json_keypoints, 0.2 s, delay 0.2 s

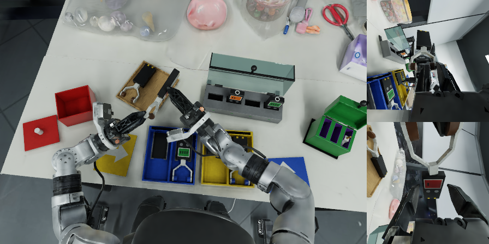R 358 89 166, 57 79 25, -32 -7 94, 55. L 291 144 160, 58 -76 31, -32 13 94, 12. Camera 94 17 692, 34 5 -94, 15 -99 0
{"right": {"points": [290.3, -5.4, 136.3, 370.3, 91.5, 130.8, 346.0, 86.3, 201.9]}, "left": {"points": [221.5, 234.6, 123.2, 285.6, 145.9, 175.0, 296.0, 141.6, 144.7]}}

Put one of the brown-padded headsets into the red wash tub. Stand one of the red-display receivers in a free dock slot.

{"right": {"points": [298.5, 4.5, 138.1, 379.1, 101.0, 133.1, 354.9, 95.2, 204.7]}, "left": {"points": [221.5, 234.6, 123.2, 287.6, 145.0, 169.2, 294.0, 142.4, 150.5]}}
